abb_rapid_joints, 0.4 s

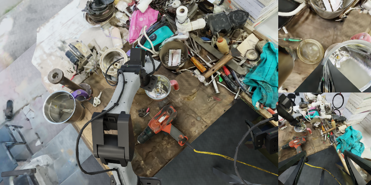R joints 0 46 50 -46 -17 -14, 252 -182 307, 72 29 -63, 37 -93 -1, 97. L joints -3 122 86 -43 8 24, 437 181 89, 18 -16 -97, -47 -88 5, 8. Camera 167 72 915, 26 18 -95, 3 -98 -17
T_ROB_R: MoveAbsJ [-0.1,45.7,50.0,-45.6,-17.1,-14.1], vmax, fine, tool0;
T_ROB_R: g_MoveTo 97.3;
T_ROB_L: MoveAbsJ [-3.0,121.6,85.7,-42.8,8.2,23.6], vmax, fine, tool0;
T_ROB_L: g_MoveTo 7.9;

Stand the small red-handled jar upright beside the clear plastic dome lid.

T_ROB_R: g_MoveTo 98.2;
T_ROB_L: MoveAbsJ [-3.0,121.7,85.6,-42.5,8.3,23.6], vmax, fine, tool0;
T_ROB_L: g_MoveTo 33.5;
